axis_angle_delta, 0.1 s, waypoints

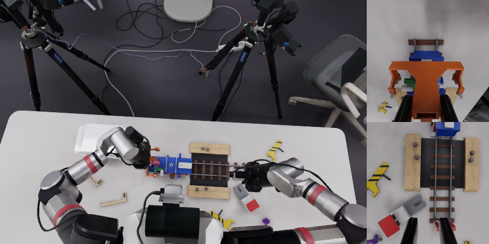R 262 -279 195, 7 38 -92, 100 0 7, 25. L 335 149 159, 0 -26 -97, 100 -2 0, 32. Camera 46 -34 1358, 37 2 -93, 5 -100 -1

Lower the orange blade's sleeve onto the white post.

right position: -0.1 0.0 0.0; rotation: 0.72 0.70 -0.03 0.3; gripper: 2.6
left position: 0.0 0.0 -0.9; rotation: -0.99 -0.14 -0.08 0.4; gripper: 0.0
